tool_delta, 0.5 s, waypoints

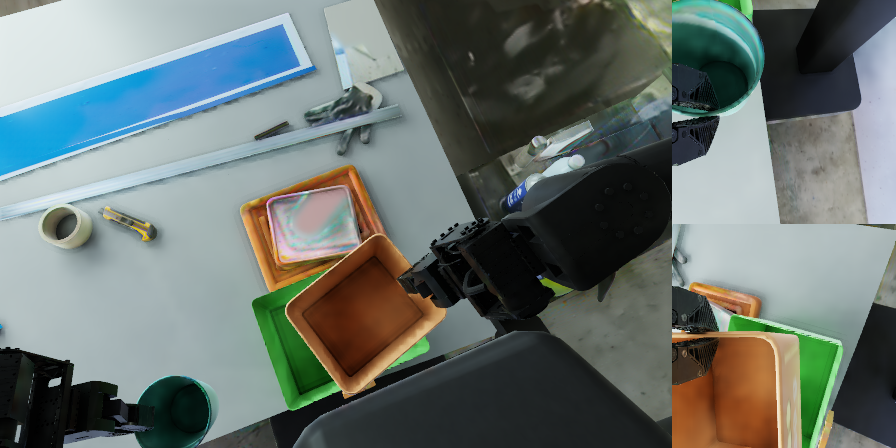R 117 663 114, -18 98 14, -78 -5 -62, 2. L -283 693 -103, 19 96 -22, -97 14 -21, 5. Camera 986, 0 96 28, 100 0 0

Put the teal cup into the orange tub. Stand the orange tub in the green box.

R509528506504499521498 L500500500500500500495
